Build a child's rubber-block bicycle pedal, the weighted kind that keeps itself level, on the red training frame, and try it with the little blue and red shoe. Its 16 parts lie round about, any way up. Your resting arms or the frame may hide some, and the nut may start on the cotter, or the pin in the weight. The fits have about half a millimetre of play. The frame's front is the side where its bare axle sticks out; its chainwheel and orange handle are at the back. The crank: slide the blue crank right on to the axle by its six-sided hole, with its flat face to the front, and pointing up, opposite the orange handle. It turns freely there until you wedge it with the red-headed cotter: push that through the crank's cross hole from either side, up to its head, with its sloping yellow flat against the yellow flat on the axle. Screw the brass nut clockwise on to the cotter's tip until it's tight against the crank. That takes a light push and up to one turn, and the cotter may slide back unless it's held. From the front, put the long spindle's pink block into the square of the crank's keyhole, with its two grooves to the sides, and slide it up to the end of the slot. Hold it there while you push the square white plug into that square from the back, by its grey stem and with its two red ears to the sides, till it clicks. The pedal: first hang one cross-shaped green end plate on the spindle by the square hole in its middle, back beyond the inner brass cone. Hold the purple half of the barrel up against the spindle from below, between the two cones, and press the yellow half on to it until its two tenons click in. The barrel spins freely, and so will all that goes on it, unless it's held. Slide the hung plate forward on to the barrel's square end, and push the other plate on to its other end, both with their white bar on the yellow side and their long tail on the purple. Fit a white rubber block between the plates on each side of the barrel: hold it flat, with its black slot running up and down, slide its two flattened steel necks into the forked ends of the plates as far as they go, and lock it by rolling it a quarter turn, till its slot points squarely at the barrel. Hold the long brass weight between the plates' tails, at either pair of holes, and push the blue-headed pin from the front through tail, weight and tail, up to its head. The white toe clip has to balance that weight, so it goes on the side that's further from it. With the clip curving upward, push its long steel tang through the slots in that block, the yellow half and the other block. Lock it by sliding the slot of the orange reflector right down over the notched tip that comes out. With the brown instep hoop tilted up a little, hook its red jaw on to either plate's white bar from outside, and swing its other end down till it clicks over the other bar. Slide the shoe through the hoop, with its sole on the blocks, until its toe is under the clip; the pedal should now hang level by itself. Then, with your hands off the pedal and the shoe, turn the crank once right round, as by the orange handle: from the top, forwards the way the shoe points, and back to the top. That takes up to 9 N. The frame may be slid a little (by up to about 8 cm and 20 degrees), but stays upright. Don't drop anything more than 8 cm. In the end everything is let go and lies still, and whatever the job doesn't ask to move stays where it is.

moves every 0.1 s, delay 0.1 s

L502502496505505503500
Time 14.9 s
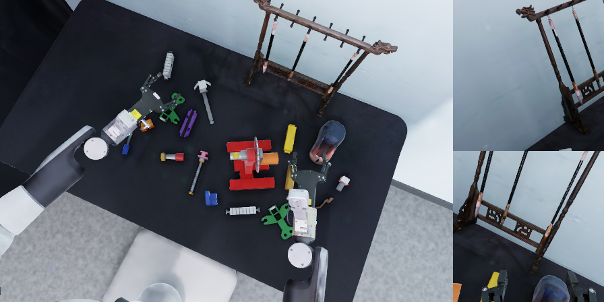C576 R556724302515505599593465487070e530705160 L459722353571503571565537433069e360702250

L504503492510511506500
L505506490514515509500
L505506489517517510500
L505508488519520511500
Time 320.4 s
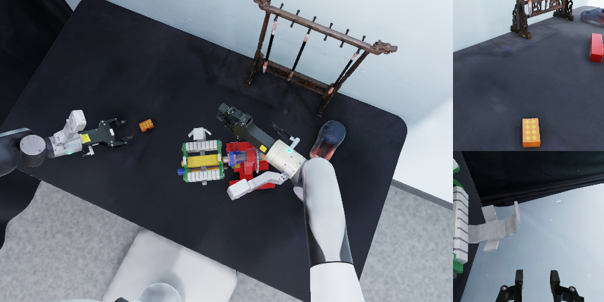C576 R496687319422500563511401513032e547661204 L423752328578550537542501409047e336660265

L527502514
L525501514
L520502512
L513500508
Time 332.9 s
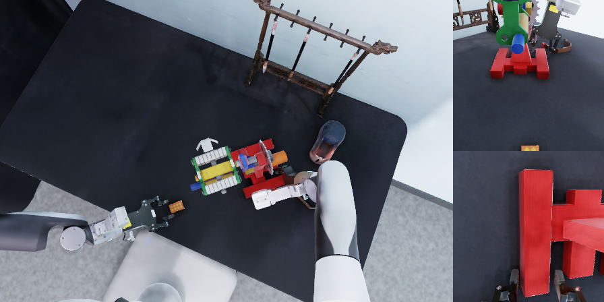C576 R541756289476595520469473591043e546656208 L456749267584543533537498407036e335677254

R499504500 L477482507499498500500
L474480511498498500500
L471480512
L472482516501498501500
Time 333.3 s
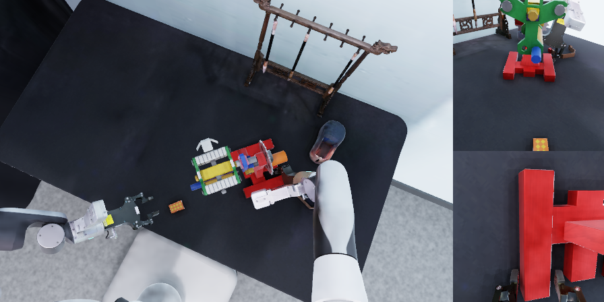C576 R541757290476595519469473591043e545656208 L446741270584544533539494408036e329664254

L474487518502497501500
L478490516502498501500
L482492513501498502500
L489495508
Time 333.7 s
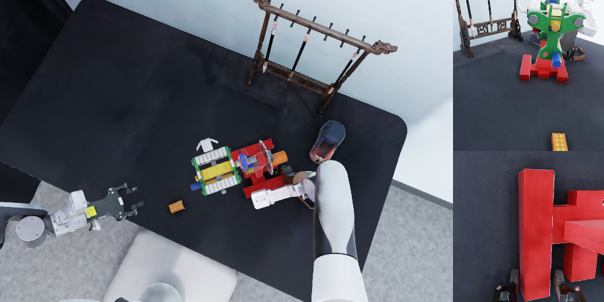C576 R541757290476595519469473591043e545656208 L437736276582544537542496410036e326653254

L493495507
L493495508502499500500
L492495510
L493497508502499501500
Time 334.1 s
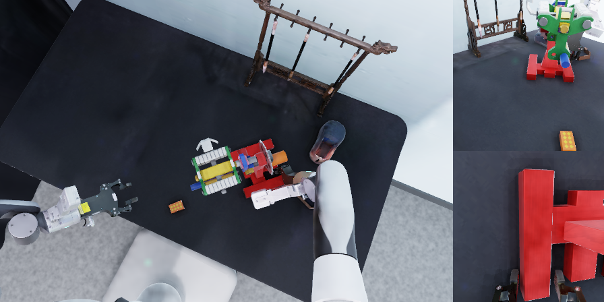C576 R541757290476595520469473591043e545656208 L434734278581544538544497410036e326648254

L493498507
L494497508
L495496508501499501500
L495497508
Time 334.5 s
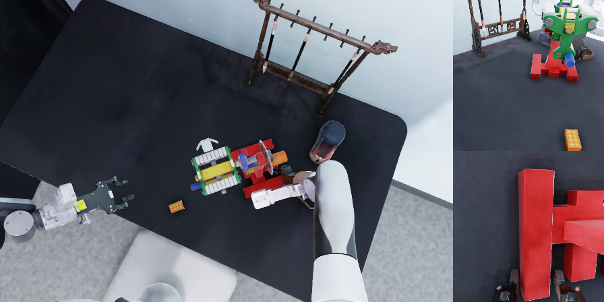C576 R541757290476595520469473591043e545656208 L431734280580545539544498410036e325646254

L497497505
L499498503
L500498503
L500498503
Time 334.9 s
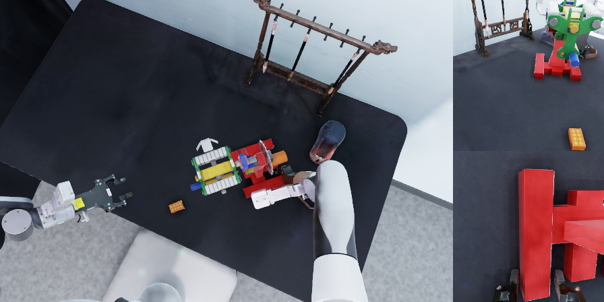C576 R541757290476595520469473591043e545656208 L430733281580545540545499411036e325644254

L500498502
L500499502
L500499502
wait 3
R500500499500499501460
R500500499500499501460
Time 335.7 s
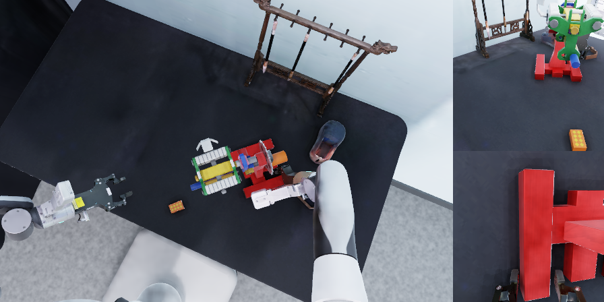C576 R541757289475595519468473591039e545657208 L430733282580545540545499411036e325644254

R499499501500500500466
R499499501500500500466
R500499501500500500466
hold
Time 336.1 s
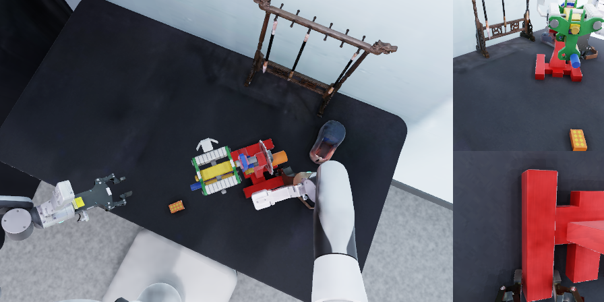C576 R541757289475595519468474591034e545657208 L430733282580545540545499411036e325644254

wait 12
R497499501
R494500500500502501490
R490500499
R487500498500502502490
R484500497500502502490
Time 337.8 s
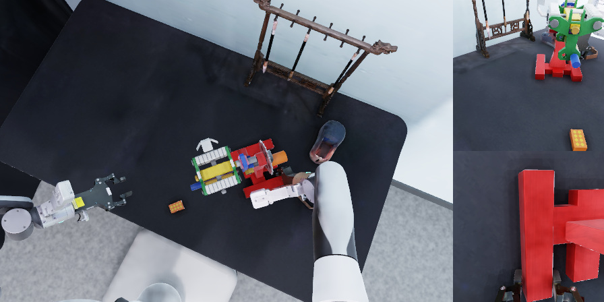C576 R541757289477595520471474592034e546656208 L430733282580545540545499411036e325644254

R481500496500502503490
R478500495500503503490
R476500495499504504490
R475500495499504504490
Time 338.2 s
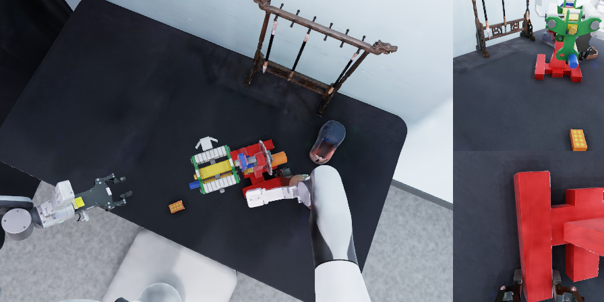C576 R539757288480596522478474594035e548655205 L430733282580545540545499411036e325644254

R474501495500503504490
R476501496500501504490
R475501497500500505490
R474501496499501504490
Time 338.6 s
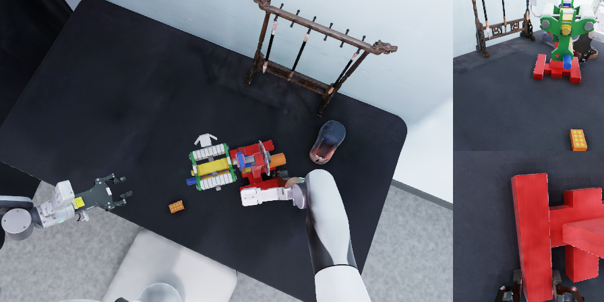C576 R537757287482596523485474595036e549654203 L430733282580545540545499411036e325644254

R474501496499501504490
R473501496500501505490
R500500500500500500490
R500500500500500500490
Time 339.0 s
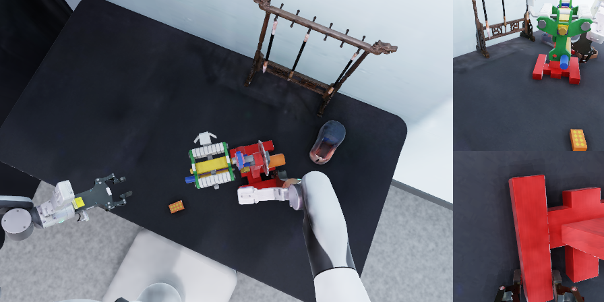C576 R536757287483596524490474596036e550654202 L430733282580545540545499411036e325644254

R503500502
R504500502
R503500502
R503500502
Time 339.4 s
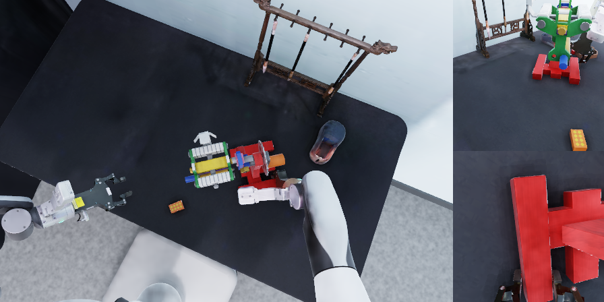C576 R536757287483596524489474596036e550654203 L430733282580545540545499411036e325644254

R503500502
R503501499
R503501497
R503502495499500500490
R503503492
R502503489
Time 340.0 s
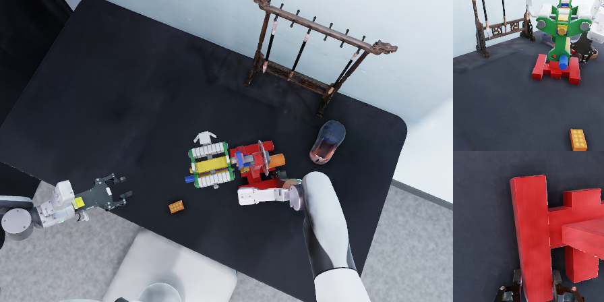C576 R536757287483595524489473596036e550654202 L430733282580545540545499411036e325644254

R502503487
R502503488
R502503488
R502503488
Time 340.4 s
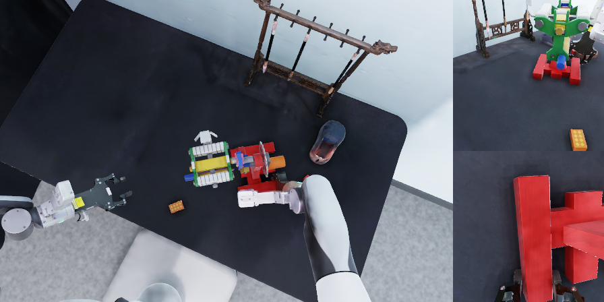C576 R536757285482595525490473596035e551654200 L430733282580545540545499411036e325644254

R502503489
R503504491
R503504492
R503504492
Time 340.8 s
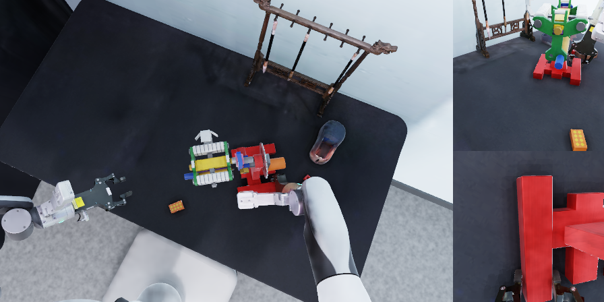C576 R536757284482595525490473596034e551653200 L430733282580545540545499411036e325644254

R503504492
R503504492
R503504492
R503504492
R503504492
R503504492
R503504492
R503504492
R503504492
R503502495
R503501498499500500490
R503500499
R504500501500500500490
R504500501500500500514
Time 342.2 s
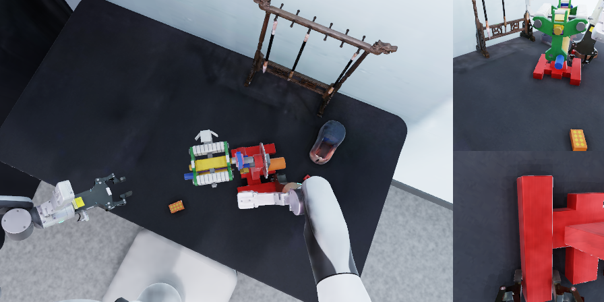C576 R536757284482595525490473596034e551653200 L430733282580545540545499411036e325644254

R504500501500501499509
R503500501501501499508
hold
R501500498
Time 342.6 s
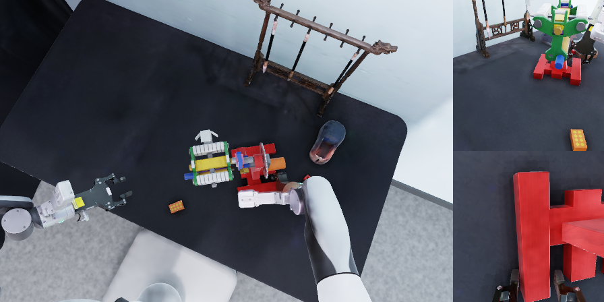C576 R536757285483595526491472596042e551653200 L430733282580545540545499411036e325644254

R501500498
R502494497
R503488496
R504478499
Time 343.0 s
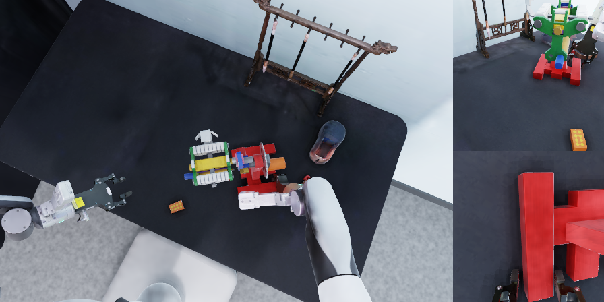C576 R537756284483595525490473596042e552652199 L430733282580545540545499411036e325644254

R503473501
R497472498500503501521
R490475493500506502521
R481482485500508503514
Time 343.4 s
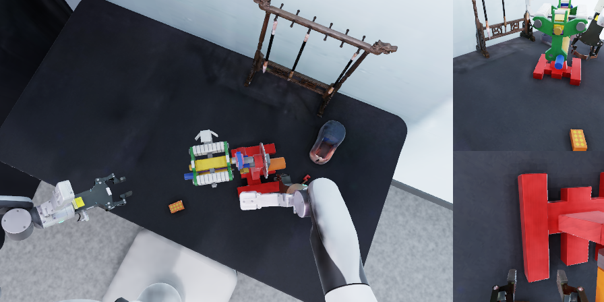C576 R537748281483596524493474596054e554648195 L430733282580545540545499411036e325644254

R476489479500510503500
R478493481500509503500
R476494482500509503500
R473494481499511503500
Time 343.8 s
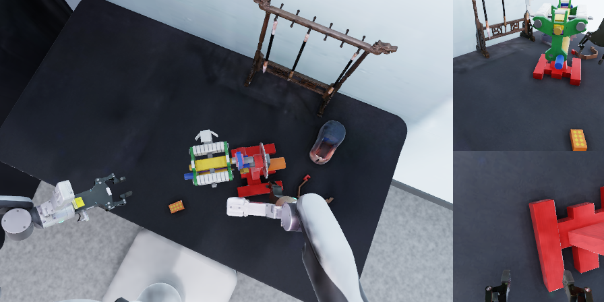C576 R528745273483595525508476597062e557646188 L430733282580545540545499411036e325644254

R471495479499511503500
R471496481499511503500e504509485
R469497480499512504500e503512487
R469498482499511504500
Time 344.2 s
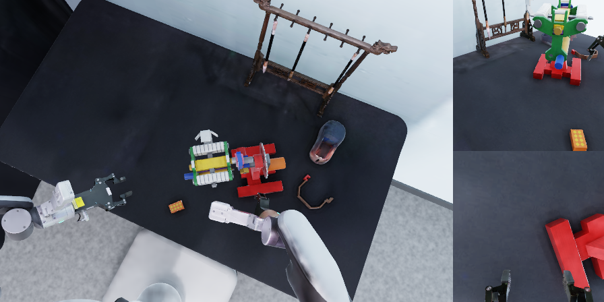C576 R518744265485595526525479594062e559648183 L430733282580545540545499411036e325644254

R470498483499511503500
R467498484499513503500
R471499486498510503500
R470500488498510503500
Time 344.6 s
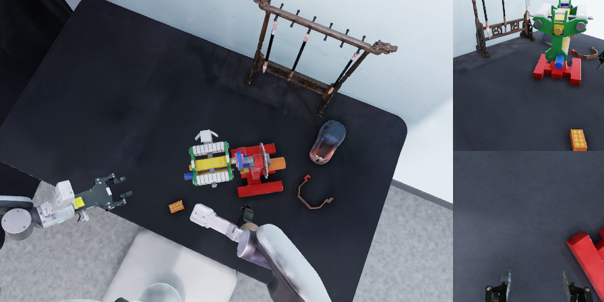C576 R506743258485595526542482589062e559653181 L430733282580545540545499411036e325644254

R466499490499514504500
R470500491499510504500
R469501494498510503500
R466501497498514503500
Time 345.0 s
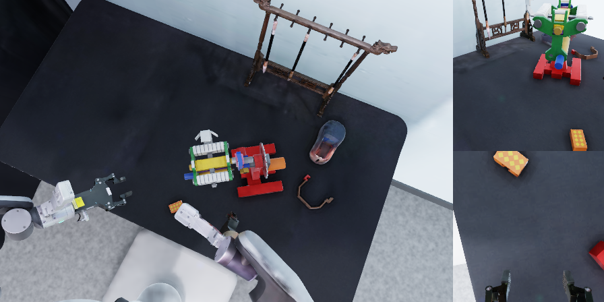C576 R495743255487596526558486580062e557661182 L430733282580545540545499411036e325644254

R469501496498509504500e490520512
R472503500498510503500
R469502507499515502500
R475502505499510502500
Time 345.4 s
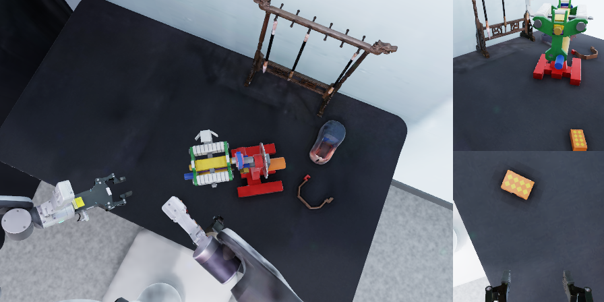C576 R484744254488596526572491569062e553669188 L430733282580545540545499411036e325644254

R473504508498511503500
R471505514498515503500e482502532
R476503510499509503500e489489530
R487501515500507500500
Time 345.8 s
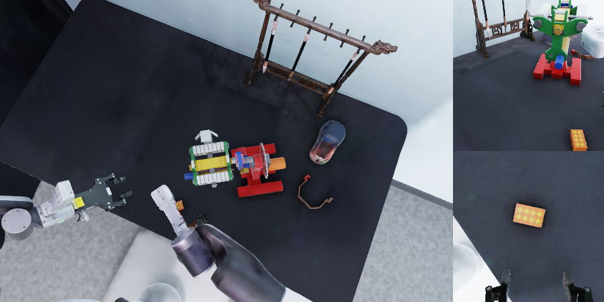C576 R473747257488596524583497555062e546675197 L430733282580545540545499411036e325644254

R487503518499509501500
R484504517499508501500e485495524
R487503513499507501500e488491521
R493500513500505499500
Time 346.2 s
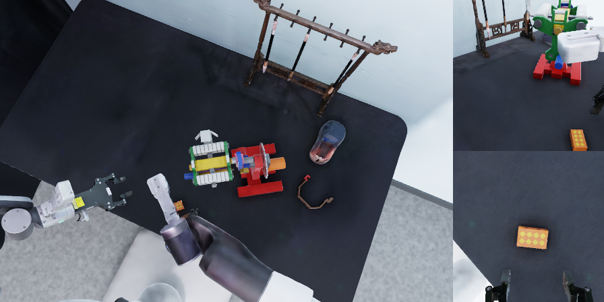C576 R467749262489597523589500546062e542673205 L430733282580545540545499411036e325644254

R495500512501504500500
R495501510501503500500
R496501508500503500500e494494509
R495501507499503501500e495493510
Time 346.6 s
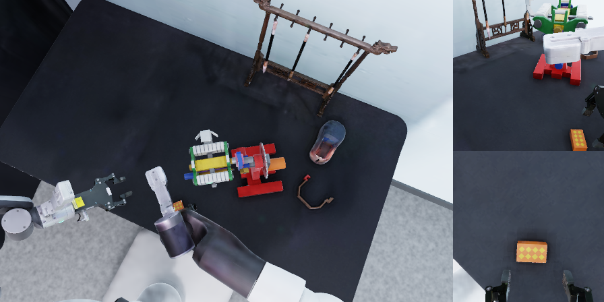C576 R465749265490597524591499541062e539672210 L430733282580545540545499411036e325644254

R497500509500503500500
R497500509500503500500
R498500506
R499499504
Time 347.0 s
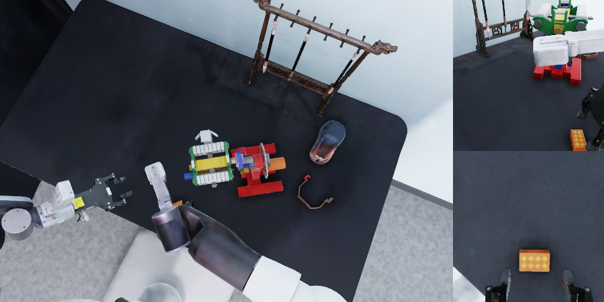C576 R463750268490597523593500537062e537671212 L430733282580545540545499411036e325644254

R500498502
R500498502
R500498502
R500498502
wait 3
R499506502
R498511502
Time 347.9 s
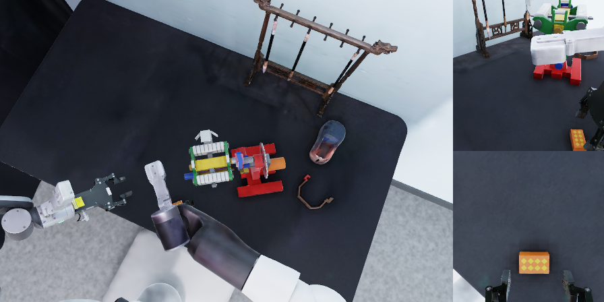C576 R463750269490597524593500537062e536671213 L430733282580545540545499411036e325644254

R497511499
R498510499
R498510501
R499510500
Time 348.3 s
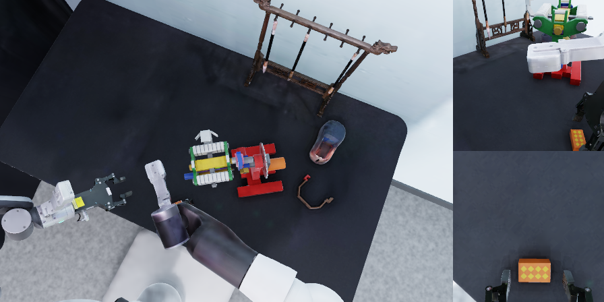C576 R462753270491597524593500537062e535673213 L430733282580545540545499411036e325644254

R498509500
R499507499
R499507499
R499508500
